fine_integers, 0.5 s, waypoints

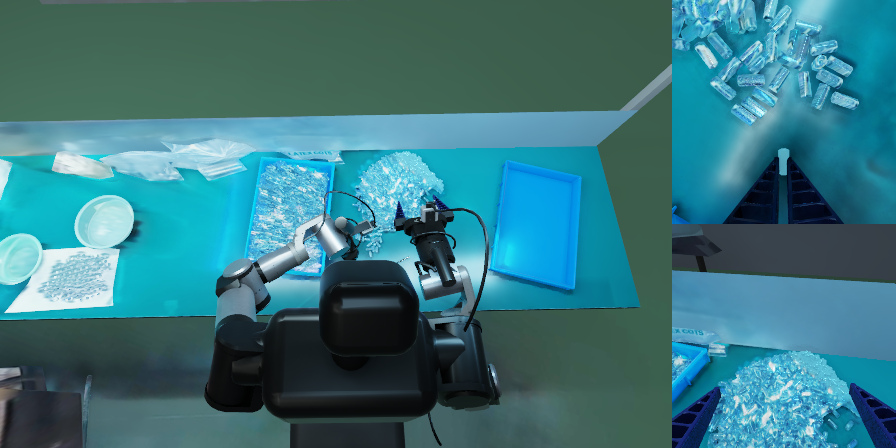R 442 -228 243, 96 13 -26, 15 -99 4, 103. L 366 -38 13, 15 -31 -94, -89 -45 0, 8. Camera -19 28 1345, 34 -1 -94, -2 -100 0
44195,-22803,24317,-24424,-2170,-18734,10340,36595,-3751,1256,24929,-15280,4408,846

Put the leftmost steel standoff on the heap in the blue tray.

44195,-22803,24317,-24424,-2170,-18734,10340,37176,-2410,5815,24923,-15276,4392,0
